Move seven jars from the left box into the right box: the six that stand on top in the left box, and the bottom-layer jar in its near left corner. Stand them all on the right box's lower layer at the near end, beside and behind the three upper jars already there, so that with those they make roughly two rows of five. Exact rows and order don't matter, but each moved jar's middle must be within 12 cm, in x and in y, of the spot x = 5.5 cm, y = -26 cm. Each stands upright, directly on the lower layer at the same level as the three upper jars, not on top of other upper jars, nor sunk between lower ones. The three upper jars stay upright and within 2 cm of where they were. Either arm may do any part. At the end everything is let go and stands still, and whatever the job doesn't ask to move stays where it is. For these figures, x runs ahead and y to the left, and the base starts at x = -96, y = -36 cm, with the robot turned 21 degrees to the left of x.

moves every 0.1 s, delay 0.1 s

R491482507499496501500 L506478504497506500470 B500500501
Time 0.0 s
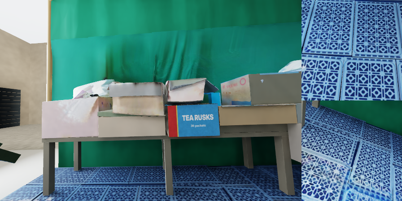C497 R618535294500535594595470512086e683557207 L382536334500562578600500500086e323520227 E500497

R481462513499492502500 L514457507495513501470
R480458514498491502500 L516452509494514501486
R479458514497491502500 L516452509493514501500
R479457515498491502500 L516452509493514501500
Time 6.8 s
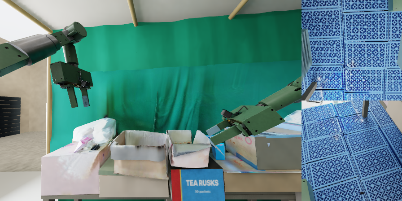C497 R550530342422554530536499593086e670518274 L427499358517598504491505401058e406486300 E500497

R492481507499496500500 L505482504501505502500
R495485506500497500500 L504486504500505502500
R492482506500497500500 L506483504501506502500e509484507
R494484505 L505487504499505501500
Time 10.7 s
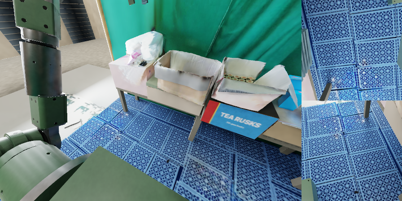C540 R587525302441555559570500571086e667510189 L492492370513599496437505423058e447478327 E529540

B515488500
B515488500
B515489500
B516489500
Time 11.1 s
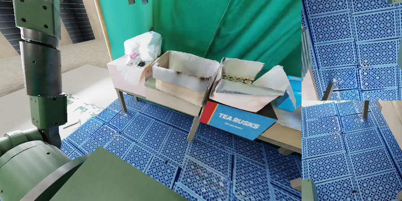C540 R586524303440555558569500572086e667509191 L490491370513599496438505422058e446477327 E529540

B516489500
B516488500
B516488500
B515488500
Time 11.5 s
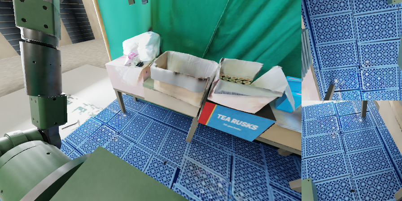C540 R592524305440555557569500573086e673509193 L495491371513599496438505422058e451477328 E529540

B515488500
B515488500
B516488500
B516488500
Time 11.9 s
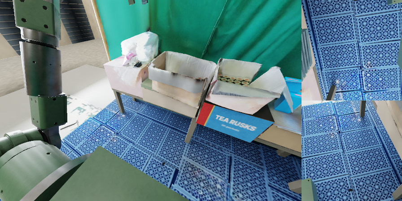C540 R589526306439555557568500573086e672511195 L492493371514599496439505421058e448479327 E529540

B516488500
B516488500
B515488500
B515488500
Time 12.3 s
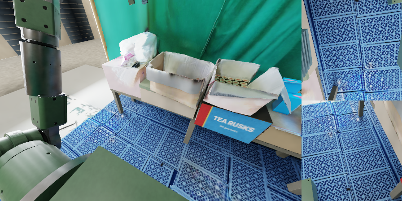C540 R588528304439555557569500573086e669512193 L491494370513599496438505421058e447480327 E529540

B515488500
B516488500
B516488500
B516488500
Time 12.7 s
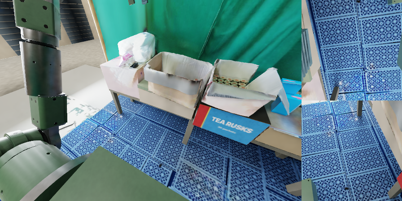C540 R588524303439555557568500573086e670509192 L491491369513599496439505421058e447477325 E529540

B516488500
B515488500
B515488500
B515488500
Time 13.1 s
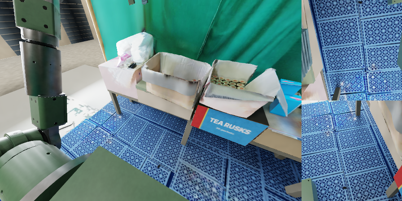C540 R584527304439555557569500573086e666512192 L487494370513599496438505421058e443480326 E529540

B516488500
B516488500
B516488500
B516488500
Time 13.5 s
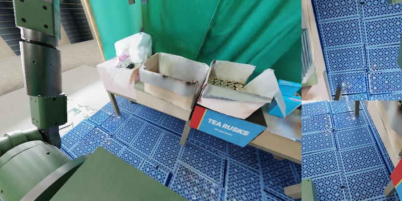C540 R587525302440555558570500571086e667510189 L491492370513599496437505423058e447478327 E529540

B516488500
B515488500
B515488500
B515488500
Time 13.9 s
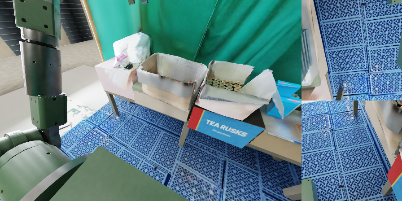C540 R589524302440555557569500573086e670509190 L492491368513599496438505422058e448477325 E529540

B516488500
B516488500
B516488500
B516488500
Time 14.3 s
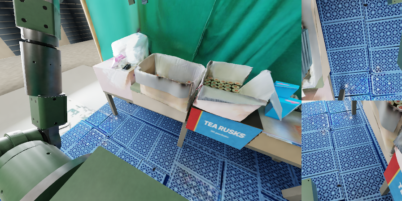C540 R586525302439555557568500573086e668509191 L489491368513599496439505421058e445477324 E529540

B515488500
B515488500
B515488500
B516489500
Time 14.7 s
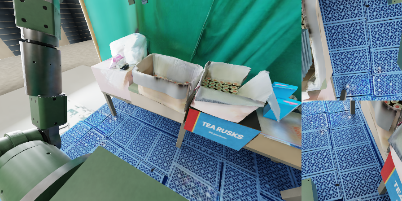C540 R585526305439555557568500573086e667511194 L488493370513599496439505421058e444479326 E529540

B516489500
B516488500
B516488500
B515488500
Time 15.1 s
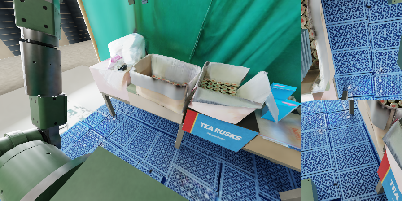C541 R589527302440555558569500572086e670512190 L493494369513599496438505422058e448480325 E529540

B515488500
B515488500
B516488500
B516488500
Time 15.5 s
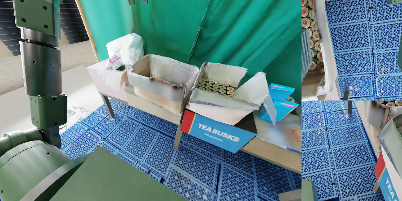C540 R588526304440555558569500572086e669511192 L491493370513599496438505422058e447479327 E529540

B516488500
B516488500
B516488500
B516488500
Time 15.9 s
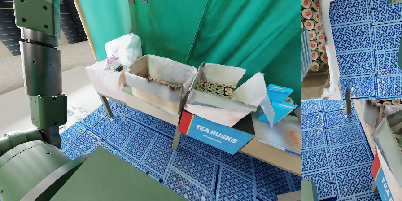C540 R587525303439555557568500573086e669510192 L490492368513599496439505421058e447478325 E529540

B515488500
B515488500
B515488500
B516488500
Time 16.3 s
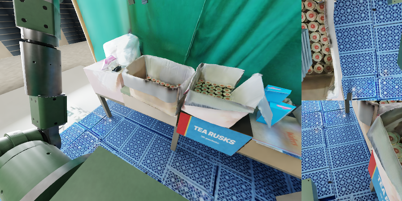C540 R586526305440555557569500572086e668511193 L490493371513599496438505422058e446479328 E529540

B516488500
B516488500
B516488500
B515488500
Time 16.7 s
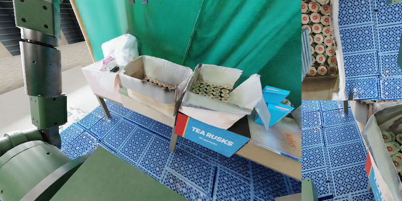C540 R591522305439555557569500573086e672507194 L494489371513599496438505422058e450475328 E529540

B515488500
B515488500
B516489500
B516489500
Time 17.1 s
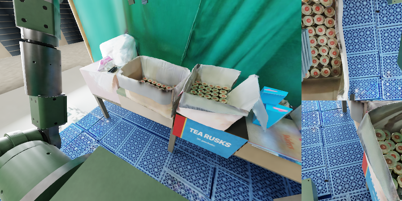C540 R588524300439555557569500573086e670509189 L491491366513599496438505421058e447477323 E529540

B516488500
B516488500
B515488500
B515488500
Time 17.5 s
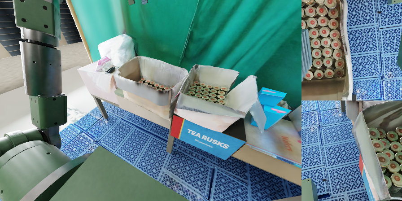C541 R584524302439555557569500573086e666509190 L488491368513599496438505421058e444477325 E529540

B515488500
B516488500
B516488500
B516488500
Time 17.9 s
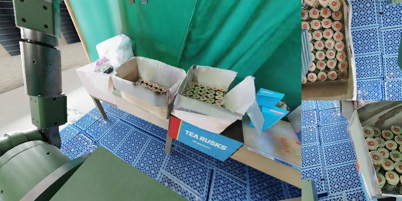C540 R588522304439555557569500573086e669507192 L491489370513599496438505421058e447475326 E529540

B516488500
B515488500
B515488500
B515488500
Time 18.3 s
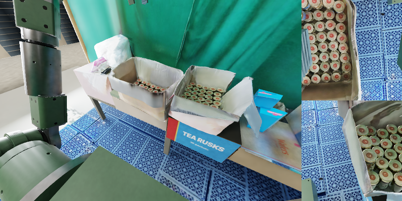C540 R586526304440555558569500572086e667511192 L490493371513599496438505422058e446479328 E529540

B516488500
B516488500
B516488500
B516488500
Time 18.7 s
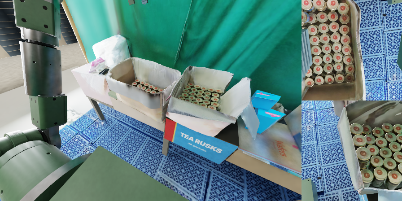C539 R589526304439555557569500573086e671511193 L492493370513599496438505421058e449479327 E529540

B515488500
B515488500
B515488500
B516488500
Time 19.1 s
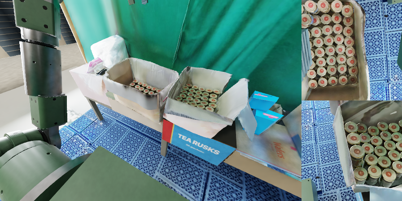C540 R588525304439555557568500573086e670510192 L491492369513599496439505421058e447478326 E529540

B516488500
B516488500
B516488500
B516488500
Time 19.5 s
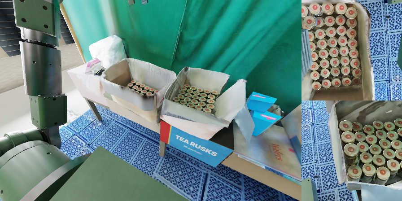C541 R583527304439555557568500573086e665512193 L485494369514599496439505421058e442480325 E529540

B516489500
B515488500
B515488500
B515488500
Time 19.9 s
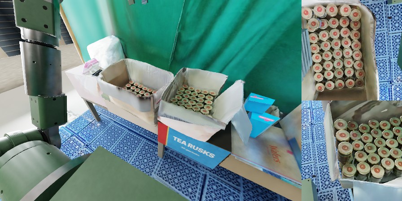C540 R583526305440555557569500573086e664511194 L486493372513599496438505422058e442479328 E529540

B516488500
B516488500
B516488500
B516488500
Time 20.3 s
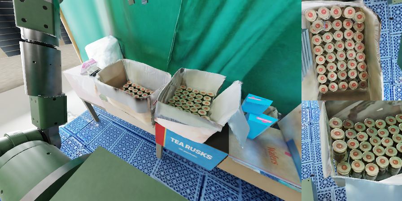C540 R590526305440555558569500572086e670511192 L494493372513599496437505422058e449479329 E529540

B515488500
B515488500
B515488500
B516488500
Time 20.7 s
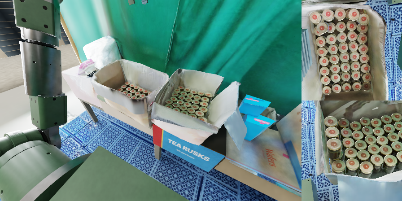C541 R583527301440555558569500572086e664512189 L486494367513599496438505422058e442480324 E529540

B516488500
B516488500
B516488500
B515488500
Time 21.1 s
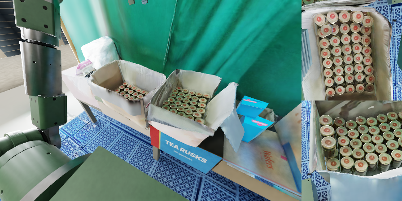C540 R587527301439555557569500573086e669512190 L491494367513599496438505421058e447480324 E529540

B515489500
B515489500
B512492500
B508494500
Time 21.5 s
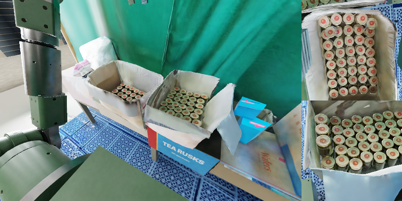C539 R586522301440555558569500572086e666507189 L490489368513599496438505422058e445475325 E529540

B504497500
hold
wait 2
L500504503499499501500e498500502
L499516511497496502500e495504510
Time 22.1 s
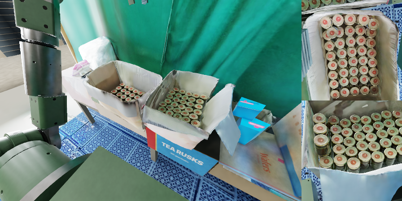C539 R586522301440555558569500572086e666507189 L489489368513599496438505422058e445475326 E529540

L499533521495494504500e490510520
L498550528493492507500e488517530
L497564533491491508500e487525538
L495575534492490509500e482531543
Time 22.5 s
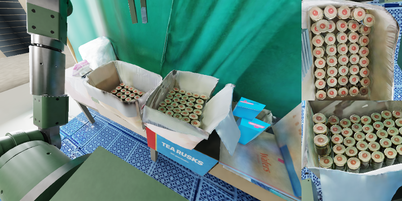C539 R586522301440555558569500572086e666507189 L489502376507599490445495417058e441479333 E529540

L494584532494490509500e476537546
L494588527496492508500e472544546
L494589523499492506500e470549544
L496585518502493503500e467553540
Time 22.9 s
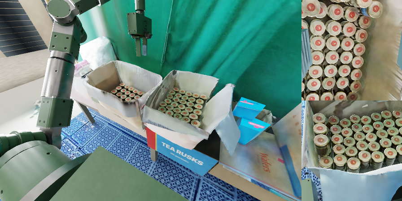C539 R586522301440555558569500572086e666507189 L486542391496598481461481410058e430497354 E529540

L497579514504494500500e465556535
L499570511506493496500e463556529
L501558508508493493500e462555522
L502546506508493491500e463551516
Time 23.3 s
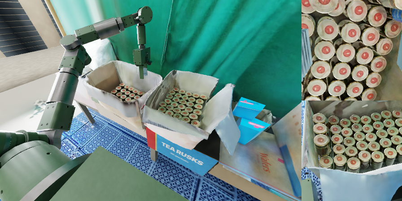C539 R586522301440555558569500572086e666507189 L486574397500599489471489405057e415520367 E529540

L502535505508493489500e466546510
L502525504508493489500e469539505
L501516503506494491500e475531502
L501509501504496493500e482522501
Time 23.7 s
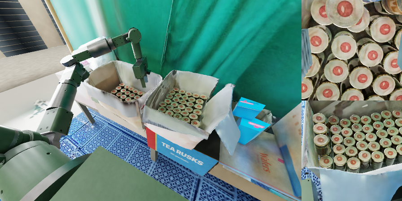C539 R586522301440555558569500572086e666507189 L487587399514599501480504402057e402538372 E529540

L501505501503497495500e489513500
L500502500e495505500
hold
hold
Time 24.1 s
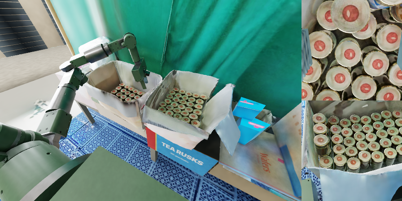C539 R586522301440555558569500572086e666507189 L487590399521598507485510402057e397545372 E529540

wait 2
L505518503e504508501
L514553506e508524503
L514560504e508527503
L506531500e505514501
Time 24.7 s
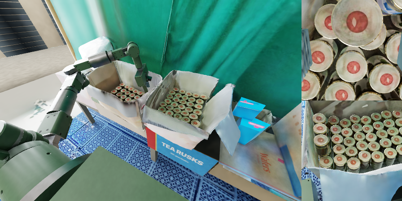C539 R586522301440555558569500572086e666507189 L491603401521597507486510402057e398549372 E529540

L501506499
hold
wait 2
L502504501e502502500
L505513502500501500500e504506501
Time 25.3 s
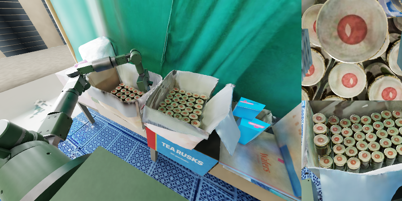C539 R586522301440555558569500572086e666507189 L492609401521598506486510402057e399553373 E529540

L506514501e503507501
L503508500e501504500
hold
hold
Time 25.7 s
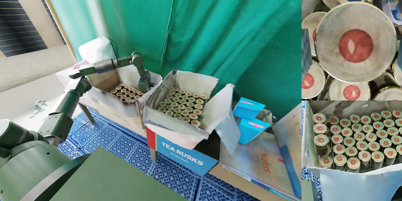C539 R586522301440555558569500572086e666507189 L494612402521597507485510402057e400555373 E529540

hold
hold
L500499500500501499460
L500500500500501499460
L500500500500500500460
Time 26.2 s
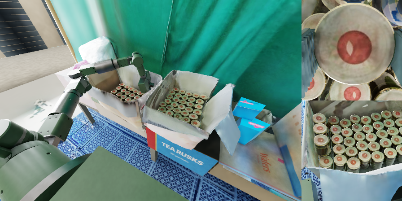C539 R586522301440555558569500572086e666507189 L494612402522597506484510402048e400555373 E529540

L500500500500500500460
L500499500500500500460
L495489499
L491480498
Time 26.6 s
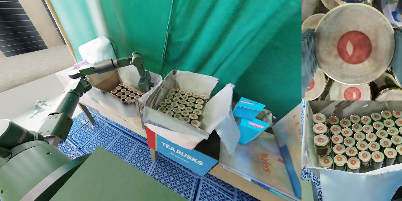C539 R586522301440555558569500572086e666507189 L494612401522597506484510402048e399554373 E529540

L485470499
L482461498
L484458497500493500490
L486458495500487500490
